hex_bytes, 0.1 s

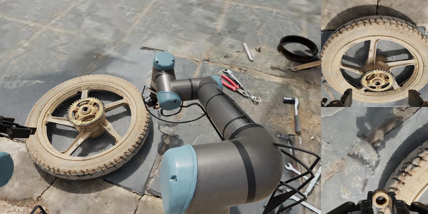R -15 803 663, -10 98 18, -87 0 -49, 28. L -443 614 416, 23 82 52, -92 0 40, 87. Camera 966, 0 78 63, 100 0 0

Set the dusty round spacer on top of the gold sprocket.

756943800800800800FFF800800800800800800013
